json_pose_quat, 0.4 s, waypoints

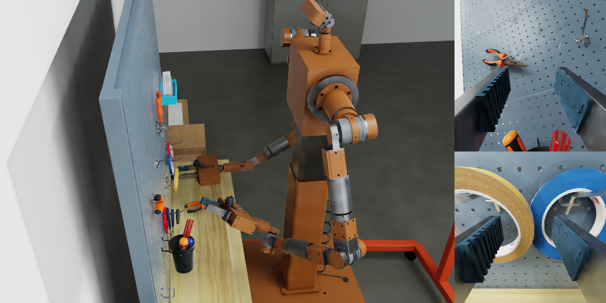R 514 -120 203, 100 2 -5, 2 -100 0, 45. L 429 318 391, 81 11 58, 29 -92 -24, 42. Camera 491 1561 1452, -8 -82 -56, -99 10 0
{"right": {"position": [0.514, -0.120, 0.203], "rotation": [0.005, -0.723, -0.007, -0.690], "gripper": 0.045}, "left": {"position": [0.429, 0.318, 0.391], "rotation": [0.190, -0.457, 0.039, -0.868], "gripper": 0.042}}

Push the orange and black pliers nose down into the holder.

{"right": {"position": [0.495, -0.120, 0.203], "rotation": [0.004, -0.725, -0.009, -0.689]}, "left": {"position": [0.429, 0.318, 0.392]}}
